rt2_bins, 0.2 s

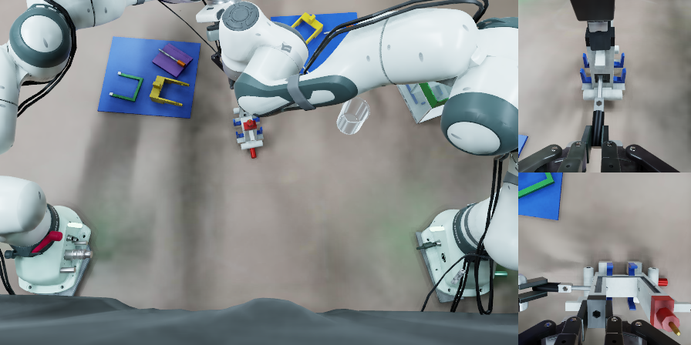R 334 36 125, 0 1 -100, -98 -21 -1, 21. L 429 53 58, -70 -17 -69, -22 98 -1, 14. Camera -172 1 1146, 29 0 -96, 1 -100 1

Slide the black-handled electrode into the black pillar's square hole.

0 128 128 128 128 128 128 254 123 127 128 128 128 128 255
